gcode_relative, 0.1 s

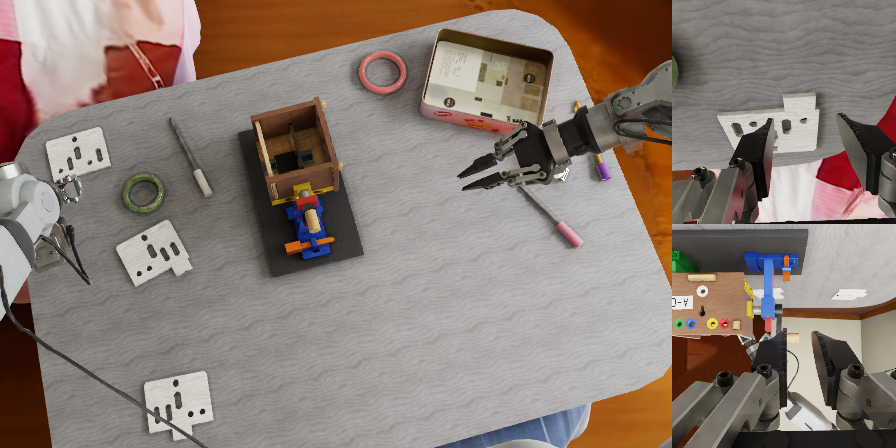R 471 -231 201, 1 90 -44, -100 1 -1, 19. L 670 368 82, 51 3 -86, -5 100 0, 41. Camera 106 63 1254, 31 -9 -95, -26 -97 0

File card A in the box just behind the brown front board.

T1 G91 G1 X0.0 Y0.0 Z0.0 A0.0 B0.0 C0.0 S19.2
